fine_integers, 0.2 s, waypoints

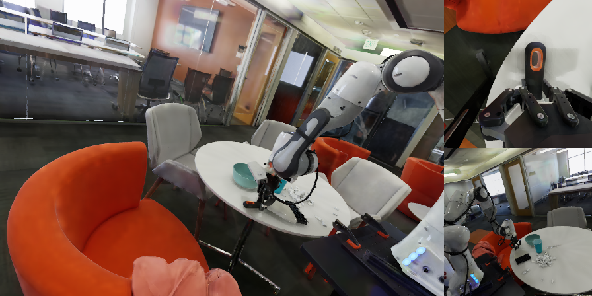R 477 186 23, 0 0 -100, 94 -33 0, 36. Camera -75 892 558, 75 -56 -37, -48 -83 30
47697,18563,2282,-25608,-18162,20,3623

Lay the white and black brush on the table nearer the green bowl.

47582,18502,2384,-25656,-18197,120,5550
